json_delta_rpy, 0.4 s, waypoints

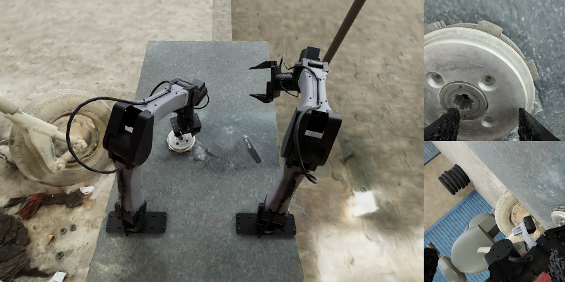R 444 -175 216, 37 83 -41, -69 -5 -72, 88. L 319 68 48, -7 9 -99, 32 -94 -10, 47. Camera -129 -41 842, 47 1 -88, 1 -100 0

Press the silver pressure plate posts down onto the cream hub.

{"right": {"position": {"x": 0.1, "y": 0.2, "z": -0.3}}, "left": {"position": {"x": 1.0, "y": 9.6, "z": 5.4}, "rotation": {"roll": -3.8, "pitch": -4.5, "yaw": 0.1}, "grip": 0.49}}
